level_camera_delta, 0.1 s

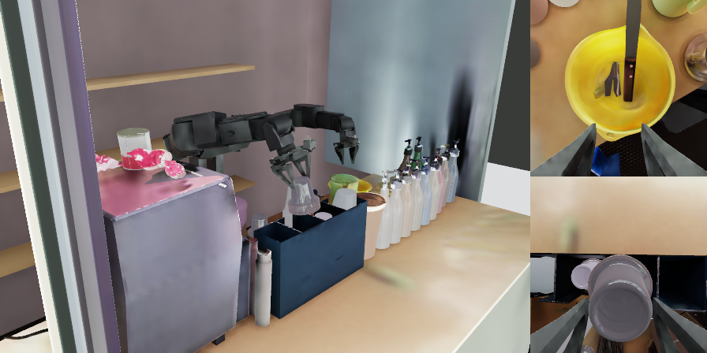R 98 469 1246, 39 89 -24, -69 10 -72, 61. L 372 660 2000, 8 95 -30, -97 1 -25, 44. Base. Camera 829, 0 34 94, 100 0 0

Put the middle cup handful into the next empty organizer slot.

R499502494501501500496 L500500500500500500499
